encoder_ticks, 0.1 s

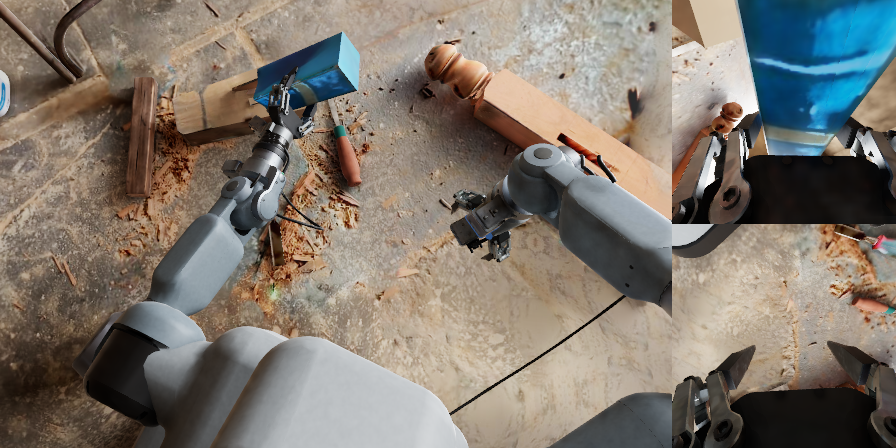R joints -144 -59 81 94 15 6 -55, 398 -111 262, -17 10 -98, 54 84 0, 99. L joints 75 -70 -24 -89 -146 -5 10, 557 307 238, 98 5 -20, 14 59 80, 79. Camera 110 29 1431, 17 8 -98, 42 -91 0
411,1372,2966,3113,2224,2111,1417,99,2901,1251,1774,1037,386,1989,2159,79

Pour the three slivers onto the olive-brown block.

411,1372,2966,3113,2224,2111,1417,100,2901,1251,1773,1037,386,1989,2158,55
